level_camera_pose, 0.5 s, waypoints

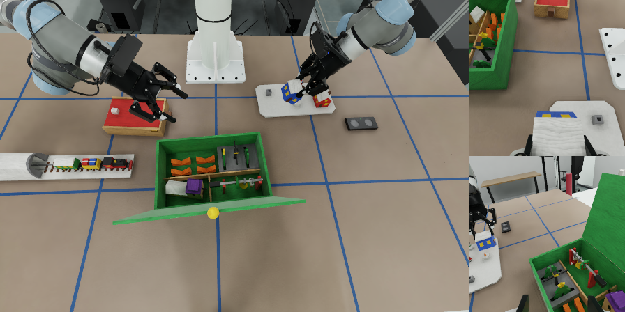R -122 446 338, 79 59 -19, -31 11 -95, 73. L 247 543 513, -51 86 -4, -9 -1 100, 57. Camera 707, 4 91 42, 100 -5 0
R470611335579559481469511405073 L562636378449586496491499600057

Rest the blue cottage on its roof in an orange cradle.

R507609347600509500500503400074 L546619361408538495494499600017
